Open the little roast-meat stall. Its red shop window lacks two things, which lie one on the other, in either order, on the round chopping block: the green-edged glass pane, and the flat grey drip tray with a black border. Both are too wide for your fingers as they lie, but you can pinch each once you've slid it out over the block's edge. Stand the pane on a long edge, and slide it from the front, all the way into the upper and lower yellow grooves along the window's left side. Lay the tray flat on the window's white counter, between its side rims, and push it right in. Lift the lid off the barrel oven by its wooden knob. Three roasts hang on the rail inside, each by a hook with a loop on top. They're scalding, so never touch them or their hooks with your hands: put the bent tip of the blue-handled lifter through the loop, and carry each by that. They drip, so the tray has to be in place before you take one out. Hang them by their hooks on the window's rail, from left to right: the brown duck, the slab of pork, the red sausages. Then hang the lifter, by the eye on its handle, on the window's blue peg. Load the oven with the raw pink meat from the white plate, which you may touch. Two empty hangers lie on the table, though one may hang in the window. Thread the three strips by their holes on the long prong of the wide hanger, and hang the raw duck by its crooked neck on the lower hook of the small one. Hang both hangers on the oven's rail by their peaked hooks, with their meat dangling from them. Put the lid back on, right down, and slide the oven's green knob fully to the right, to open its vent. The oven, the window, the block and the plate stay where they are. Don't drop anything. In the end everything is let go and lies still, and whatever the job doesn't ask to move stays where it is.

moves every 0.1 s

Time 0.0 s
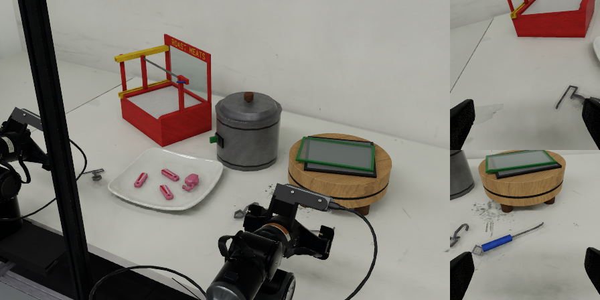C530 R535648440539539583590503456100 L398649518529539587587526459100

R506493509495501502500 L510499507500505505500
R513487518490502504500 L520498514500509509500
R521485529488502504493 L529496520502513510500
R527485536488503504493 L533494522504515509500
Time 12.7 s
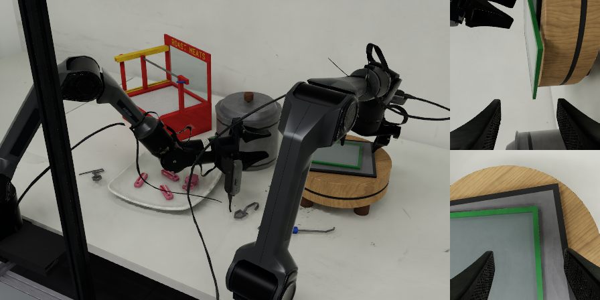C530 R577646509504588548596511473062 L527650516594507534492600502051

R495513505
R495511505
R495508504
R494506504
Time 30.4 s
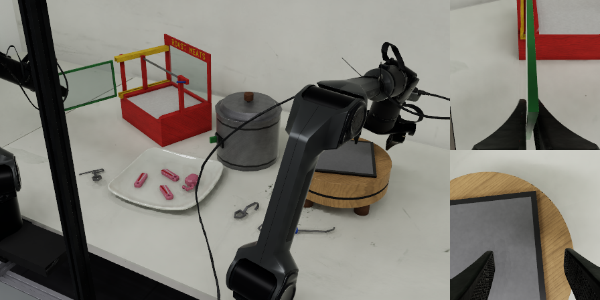C530 R584644508503587549597510477061 L393646584565560548560499420005

R497516503499496503500 L498500501
R497514503499497503500 L498500501
R497513503499497502500 L498500501
R498513503499498502500
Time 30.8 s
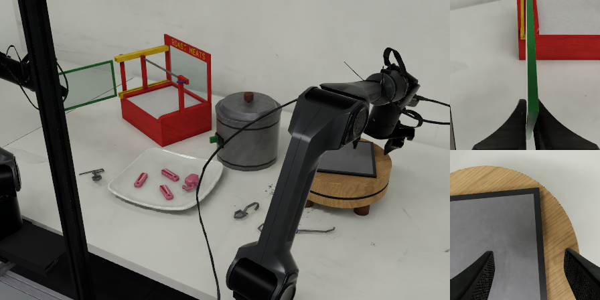C530 R583648508500587549597511479061 L393646584565559548560499420005

R498513503499498502500
R498512503
R498509503
R498506502
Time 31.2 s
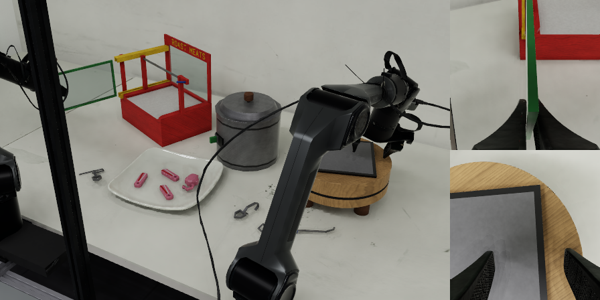C530 R584650509500588548597512480061 L392646584564560548560499420005

R498506502
R498505502
R498505502
R498504501
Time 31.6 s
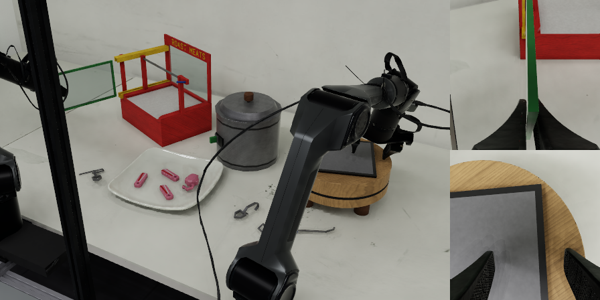C530 R583651509499588548597512480061 L392646584564560548560499420005

R498502501
hold
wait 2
L502500502
L504500503
